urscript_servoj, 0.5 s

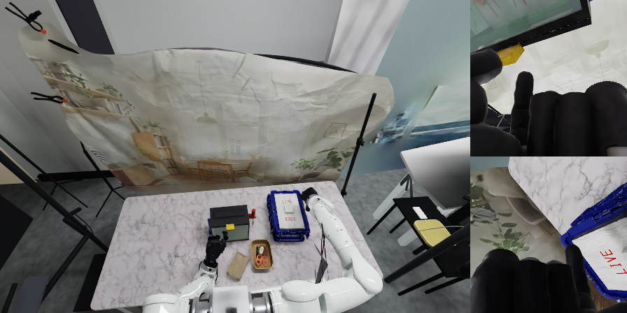R joints -59 -21 57 -87 -61 -17 26, 534 -488 243, -1 -20 -98, -100 8 0, 61, tips -36 -116 203, -23 -193 201, -30 -137 94, -13 -136 82, 2 -128 80. L joints 92 -59 -39 -97 85 43 47, 387 24 221, 75 -49 -43, 50 1 86, 27, tips -32 150 185, -23 175 182, -29 139 86, -18 136 76, 1 131 70. Camera -122 -17 1337, 70 -4 -71, -8 -100 -2
servoj([-1.0313, -0.3624, 1.0020, -1.5239, -1.0732, -0.2998, 0.4594]) # right
rq_move(84) # right
set_thumb([-0.036, -0.116, 0.203]) # right
set_index([-0.023, -0.193, 0.201]) # right
set_middle([-0.030, -0.137, 0.094]) # right
set_ring([-0.013, -0.136, 0.082]) # right
set_little([0.002, -0.128, 0.080]) # right
servoj([1.6138, -1.0281, -0.6721, -1.6982, 1.4916, 0.7489, 0.8247]) # left
rq_move(183) # left
set_thumb([-0.032, 0.150, 0.185]) # left
set_index([-0.023, 0.175, 0.182]) # left
set_middle([-0.029, 0.139, 0.086]) # left
set_ring([-0.018, 0.136, 0.076]) # left
set_little([0.001, 0.131, 0.070]) # left

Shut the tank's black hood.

rq_move(76) # right
set_index([-0.022, -0.193, 0.201]) # right
servoj([1.7725, -0.8920, -0.8140, -1.7857, 1.4102, 0.6953, 0.9485]) # left
rq_move(173) # left
set_index([-0.022, 0.174, 0.181]) # left
